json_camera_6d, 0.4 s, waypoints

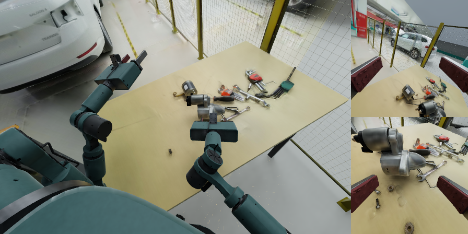R 159 15 636, 24 -32 92, 97 1 -25, 86. L -145 -216 540, 43 -80 42, 79 10 -60, 86. Base. Head 28 56. Camera 650, -16 -58 -80
{"right": {"position": [0.159, 0.015, 0.636], "rotation": [-0.074, -0.947, -0.313, 0.969, 0.006, -0.248], "gripper": 0.086}, "left": {"position": [-0.145, -0.216, 0.540], "rotation": [-0.437, -0.593, -0.677, 0.792, 0.103, -0.602], "gripper": 0.086}, "base": [0.000, 0.000, 0.000], "head": [0.497, 0.971]}

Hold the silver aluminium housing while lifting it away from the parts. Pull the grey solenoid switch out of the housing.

{"right": {"position": [0.146, 0.011, 0.638], "rotation": [-0.124, -0.944, -0.305, 0.955, -0.030, -0.296], "gripper": 0.086}, "left": {"position": [-0.145, -0.216, 0.540], "rotation": [-0.436, -0.592, -0.678, 0.793, 0.104, -0.601], "gripper": 0.086}, "base": [0.000, 0.000, -0.001], "head": [0.497, 0.970]}
